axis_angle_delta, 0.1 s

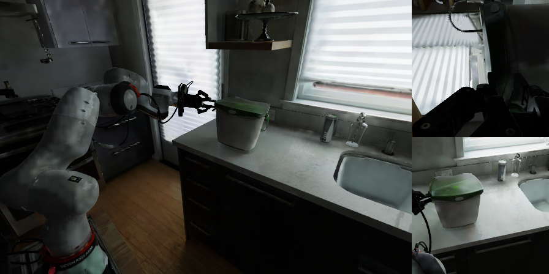R 773 167 230, 50 -86 -6, 2 8 -100, 29. Camera 23 -579 557, 61 66 -45, 73 -69 -2

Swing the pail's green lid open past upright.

position: 0.1 0.1 0.7; rotation: -0.60 0.67 -0.44 1.1; gripper: 0.0
